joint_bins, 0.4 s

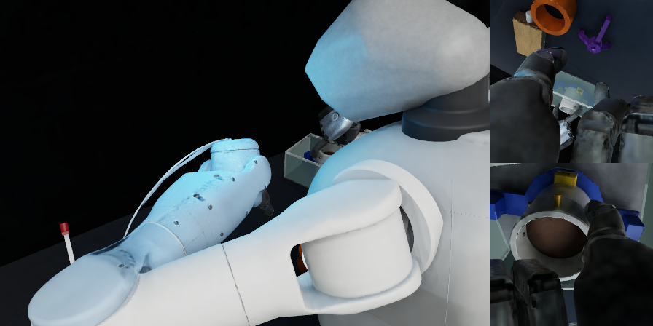R joints 118 -63 -51 81 -136 -17 26, 479 -391 101, 26 -25 -93, -69 -72 0, 73, tips -63 -51 200, -64 -138 201, -27 -76 98, -7 -80 92, 11 -87 83. L joints 74 -62 14 135 -84 27 -37, 326 47 220, -7 -25 -97, 96 -26 0, 43, tips -52 70 198, -50 123 199, -22 76 100, -3 78 94, 16 85 83. Camera -194 547 797, 63 -56 -55, -66 -75 0

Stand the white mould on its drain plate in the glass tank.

138 137 104 126 137 117 120 152 128 128 128 128 128 128 128 128 128 128 128 128 128 128 128 128 128 128 128 128 128 128 119 128 128 128 128 128 128 128 128 128 128 128 128 128 128 128
